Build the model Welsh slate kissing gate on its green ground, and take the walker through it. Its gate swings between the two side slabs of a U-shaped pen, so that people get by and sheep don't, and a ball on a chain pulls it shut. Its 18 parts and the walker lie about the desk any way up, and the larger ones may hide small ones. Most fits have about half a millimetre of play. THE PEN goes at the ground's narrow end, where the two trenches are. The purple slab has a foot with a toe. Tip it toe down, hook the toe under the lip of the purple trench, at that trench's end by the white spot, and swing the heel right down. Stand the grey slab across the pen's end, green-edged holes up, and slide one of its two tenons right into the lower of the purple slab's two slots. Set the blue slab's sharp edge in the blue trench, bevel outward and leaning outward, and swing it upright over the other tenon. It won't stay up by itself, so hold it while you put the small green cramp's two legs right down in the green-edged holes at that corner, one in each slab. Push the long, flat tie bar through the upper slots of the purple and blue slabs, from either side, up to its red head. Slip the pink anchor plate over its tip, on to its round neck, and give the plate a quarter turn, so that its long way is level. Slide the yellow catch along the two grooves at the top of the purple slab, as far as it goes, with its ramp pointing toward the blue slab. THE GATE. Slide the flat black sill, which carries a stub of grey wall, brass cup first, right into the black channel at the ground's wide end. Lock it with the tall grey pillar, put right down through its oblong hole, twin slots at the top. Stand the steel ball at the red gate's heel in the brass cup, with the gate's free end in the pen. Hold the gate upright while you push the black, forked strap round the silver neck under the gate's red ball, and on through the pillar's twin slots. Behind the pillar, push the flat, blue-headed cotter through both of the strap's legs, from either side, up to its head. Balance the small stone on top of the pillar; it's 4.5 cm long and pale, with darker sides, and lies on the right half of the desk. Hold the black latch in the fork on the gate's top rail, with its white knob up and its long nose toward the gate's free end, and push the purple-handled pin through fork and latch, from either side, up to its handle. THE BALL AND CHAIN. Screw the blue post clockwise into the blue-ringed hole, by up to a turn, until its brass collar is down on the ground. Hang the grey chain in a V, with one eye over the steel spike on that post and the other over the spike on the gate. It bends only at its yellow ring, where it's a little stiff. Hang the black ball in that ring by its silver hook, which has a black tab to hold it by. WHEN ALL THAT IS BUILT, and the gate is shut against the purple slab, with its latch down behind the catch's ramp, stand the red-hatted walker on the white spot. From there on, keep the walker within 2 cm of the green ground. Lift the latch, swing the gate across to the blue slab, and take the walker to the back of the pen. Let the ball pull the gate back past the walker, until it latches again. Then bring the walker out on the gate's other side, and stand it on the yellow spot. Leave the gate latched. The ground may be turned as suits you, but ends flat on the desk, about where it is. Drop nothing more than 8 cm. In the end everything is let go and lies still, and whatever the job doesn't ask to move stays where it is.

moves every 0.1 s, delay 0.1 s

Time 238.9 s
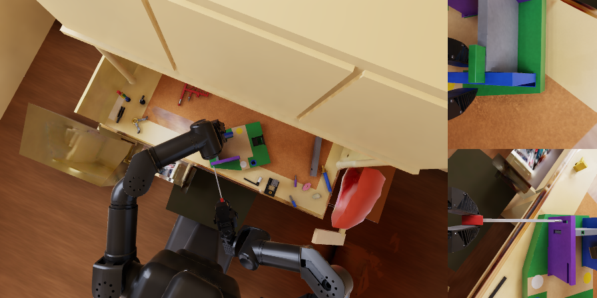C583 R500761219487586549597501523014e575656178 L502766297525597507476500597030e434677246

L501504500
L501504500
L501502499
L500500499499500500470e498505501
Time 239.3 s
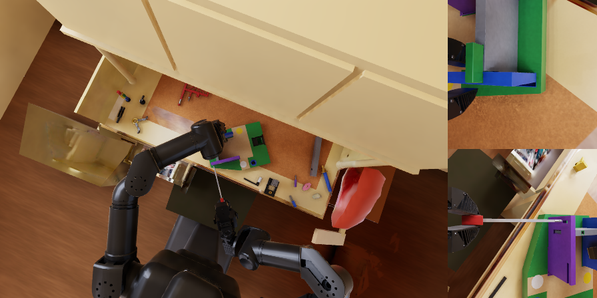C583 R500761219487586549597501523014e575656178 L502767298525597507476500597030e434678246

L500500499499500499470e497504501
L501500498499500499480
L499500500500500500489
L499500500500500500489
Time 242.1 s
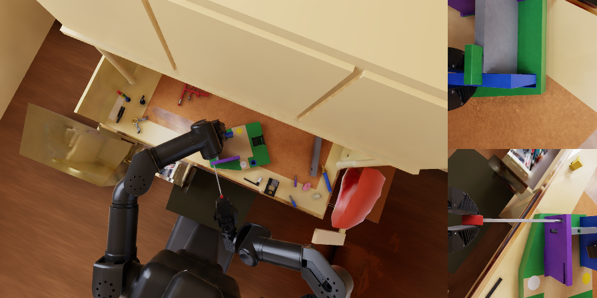C583 R500760223486586548597503523014e575656178 L502767297526596506477500597012e434679246

hold
hold
hold
R500501502
R499501505
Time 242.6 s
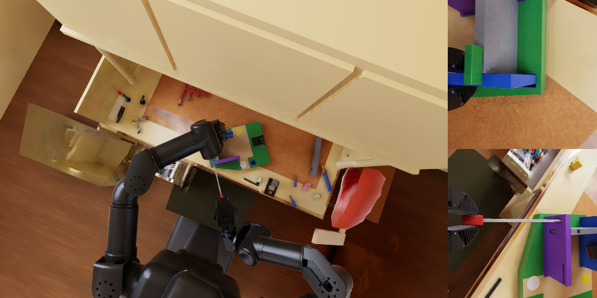C583 R499760223486587548597503523014e575657178 L502767297526596506477500597012e434679246

R499500504
R499500503
R499501503
R499501503
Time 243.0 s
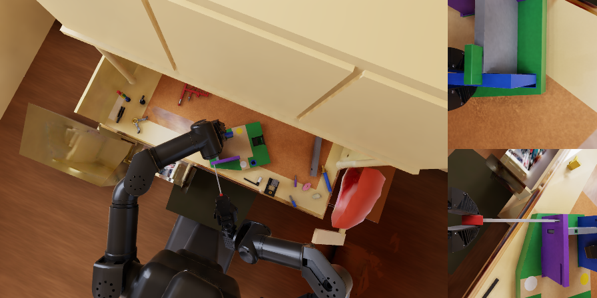C583 R499760225486586548597504523014e575657178 L502767297526596506477500597012e434679246

R499501503500499501490
R499500503
R500500503
R500500503
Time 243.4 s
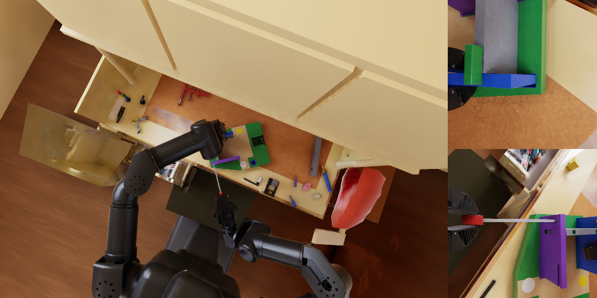C583 R499761226485586548597504523014e575657179 L502767297526596506477500597012e434679246

R499500503
R499500502
R499500502
R499501502
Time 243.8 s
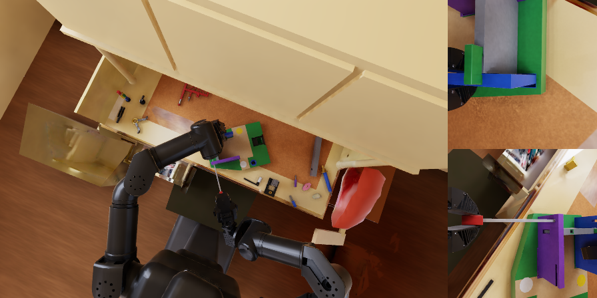C583 R499760227484586548597504523014e574656179 L502767297526596506477500597012e434679246

R499501502
R499501502
R499500502
R499500502
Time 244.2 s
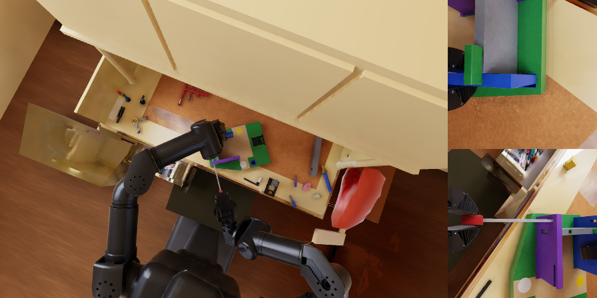C583 R499761228484586548597504523014e574656179 L502767297526596506477500597012e434679246

R499500502
R499501502
hold
hold
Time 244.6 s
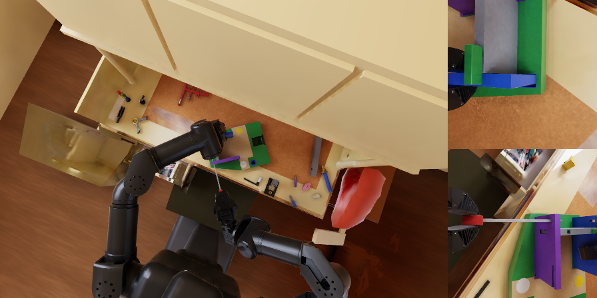C583 R498761229484586548597504523014e574656180 L502767297526596506477500597012e434679246

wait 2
R499500504
R498499509
R497499513
R497499516
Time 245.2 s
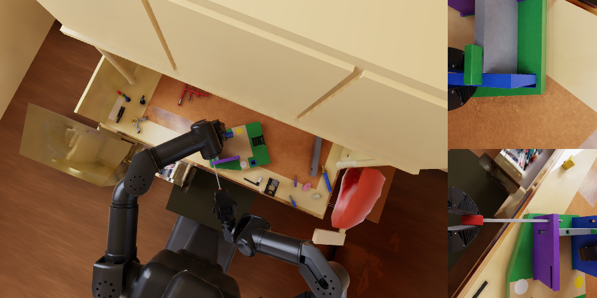C583 R498761231485587548597504524014e573656180 L502767297526596506477500597012e434679246

R498499510
R497499510
R497500512
R498499510
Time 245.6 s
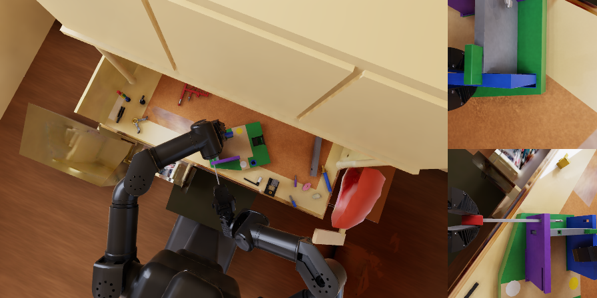C583 R497761235485587548597504524014e571656182 L502767297526596506477500597012e434679246

R498499508
R497499510
R497499510
R498499509
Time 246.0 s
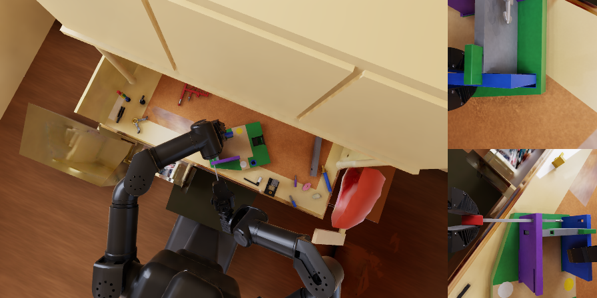C583 R496761239485587548597504523014e569656184 L502767297526596506477500597012e434679246

R498499509e501505502
R498499509e501506502
R498499508
R498499507
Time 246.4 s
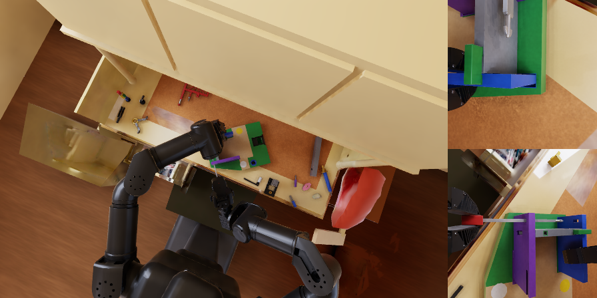C583 R495761242485587548597504524014e568658185 L502767297526596506477500597012e434679246

R498500506
R498500506
R499499505
R499499504e503506500
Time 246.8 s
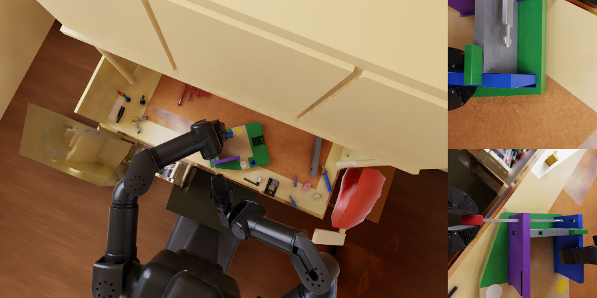C583 R495761244485586548597504523014e567658186 L502767297526596506477500597012e434679246

R499499504e504507500
R499499504
R499499504
R499499504
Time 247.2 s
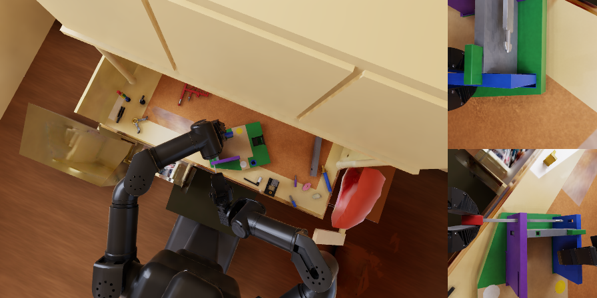C583 R494761246485587548597504523014e568660186 L502767297526596506477500597012e434679246

R499500504
R499500504
R499499503
R499499503e504506500
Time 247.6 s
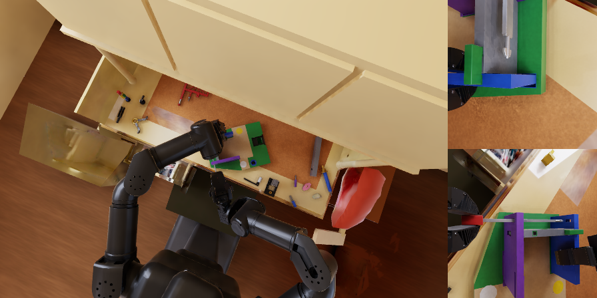C583 R494761247485586548597504523014e567660186 L502767297526596506477500597012e434679246

R499499503e504507500
R499499503
R500499503
R500499504
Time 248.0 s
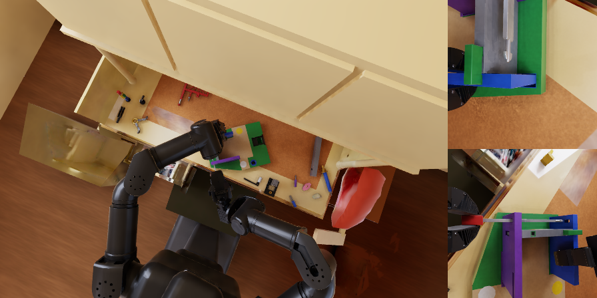C583 R494761248485587548597504523014e568662187 L502767297526596506477500597012e434679246

R499500503
R499500502
hold
hold
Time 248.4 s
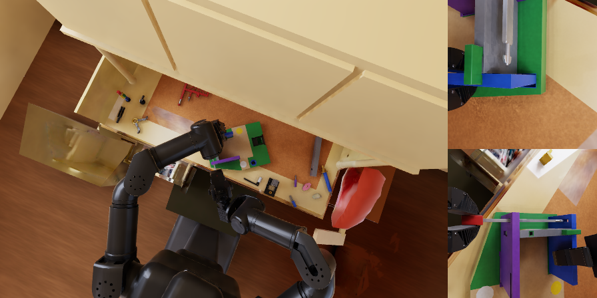C583 R494761248485586548597504523014e568662187 L502767297526596506477500597012e434679246

hold
R499499502
R499499503499499500490
R499499503
R499499503
R499499503
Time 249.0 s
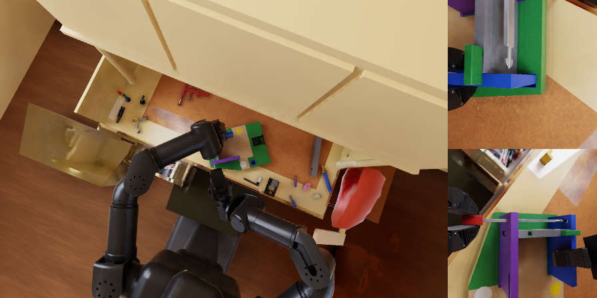C583 R493761249484587547597504524014e567662187 L502767297526596506477500597012e434679246

R499499503e502506500
R499499504e503507501
R499499504
R499499503
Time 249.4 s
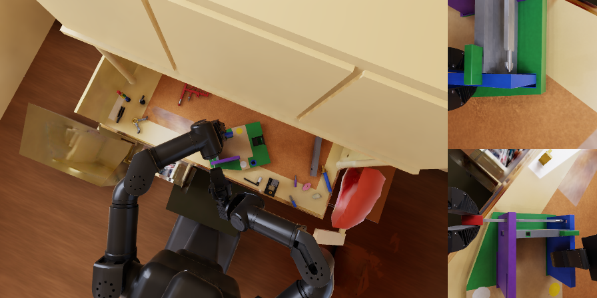C583 R493761250484587547597504524014e567663188 L502767297526596506477500597012e434679246

R499499503500500500490
R499498504
R499498504499500500490
R499499504e501506501
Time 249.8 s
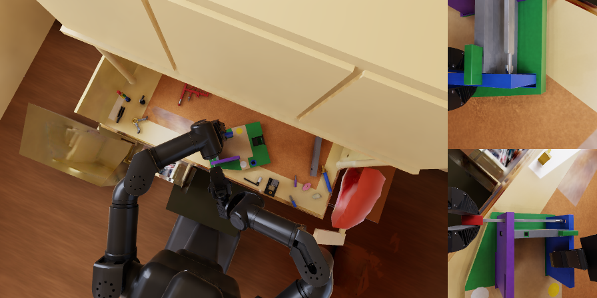C583 R493761251485588546597504524014e567663188 L502767297526596506477500597012e434679246

R499499504e503507500
R499499503
R500499502
hold
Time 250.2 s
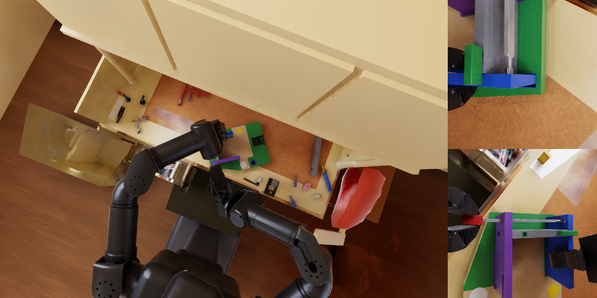C583 R493761251485588545597504524014e567665188 L502767297526596506477500597012e434679246

hold
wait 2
R499499501
R499499502
R499500503
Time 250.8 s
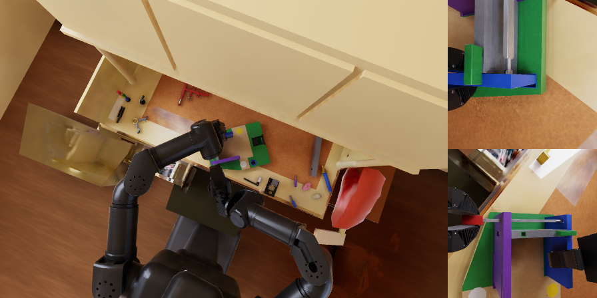C583 R493760252484588546597505524014e567665188 L502767297526596506477500597012e434679246

R499501503
R499500502
R500500501
Re502506501
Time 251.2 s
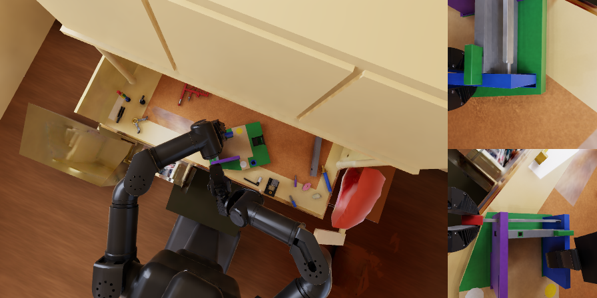C583 R493760253484588546597505524014e567665189 L502767297526596506477500597012e434679246

Re502506500
hold
hold
hold
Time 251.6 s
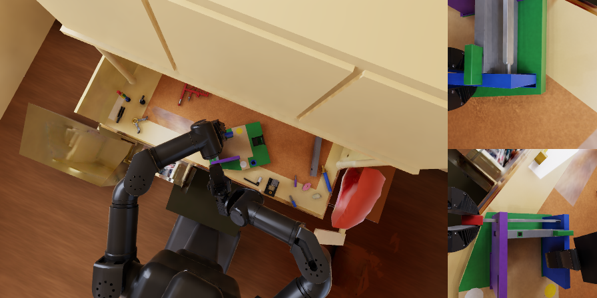C583 R493760253484588546597505524014e567666189 L502767297526596506477500597012e434679246

R500500501
R499500502
R499500502
R499500502
R499500502
R499500503
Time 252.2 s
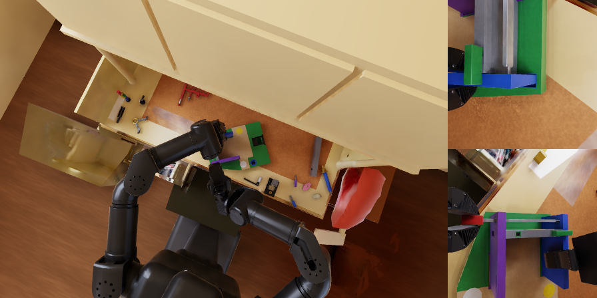C583 R492760254485588546597504524014e567666189 L502767297526596506477500597012e434679246

R499500503e502508501
R499500502e503509500
hold
hold
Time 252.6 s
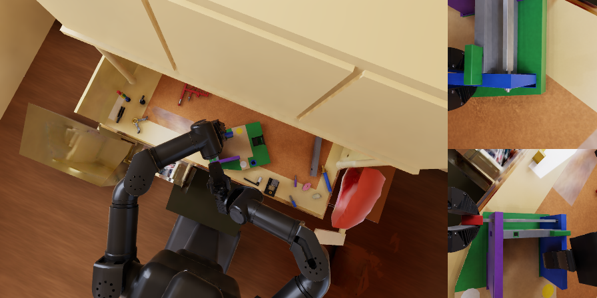C583 R492760255485588546597504524014e567668189 L502767297526596506477500597012e434679246

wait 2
R499500502
R499500502
R499500503
R499501502
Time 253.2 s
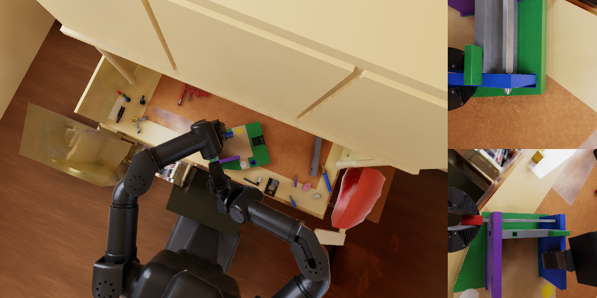C583 R492760255484588546597505524014e567668189 L502767297526596506477500597012e434679246

R499501502
R499501502
R499500503
R499500502e501507501
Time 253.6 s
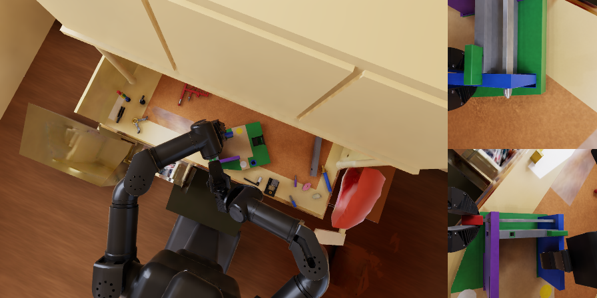C583 R492760256484588546597505524014e567669190 L502767297526596506477500597012e434679246

Re502508500
hold
hold
hold
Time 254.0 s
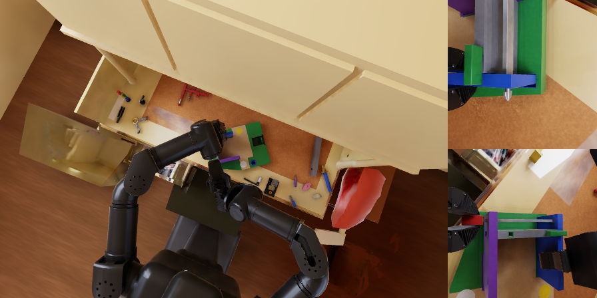C583 R492760257485588546597504524014e567670190 L502767297526596506477500597012e434679246

hold
R500500500500500500520
R500500500500500500520
R500501500500500500517
R501502499499500500507
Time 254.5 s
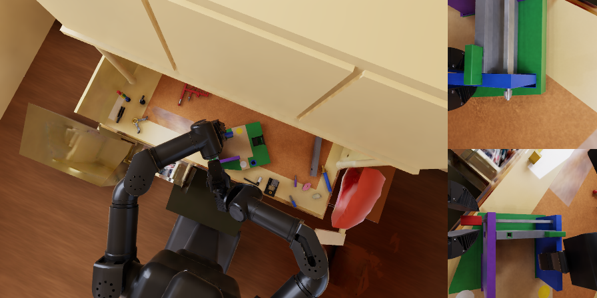C583 R491760257484587546597505524028e567670190 L502767297526596506477500597012e434679246

R501502499
hold
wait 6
R500497499 L500500500500500500514
R501495498 L500500500500500500511
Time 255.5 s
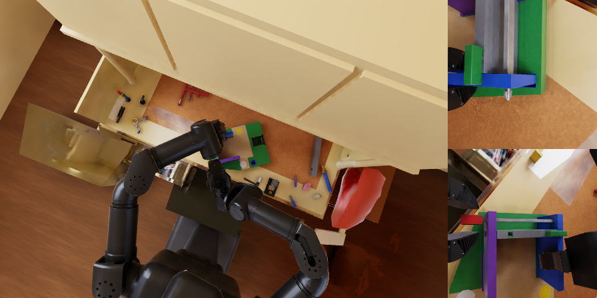C583 R492760257484588545597505524032e567670190 L502767297526596506477500597012e434679246

R501493498 L500500500500500500510
R501492497
R501493497
R501494498
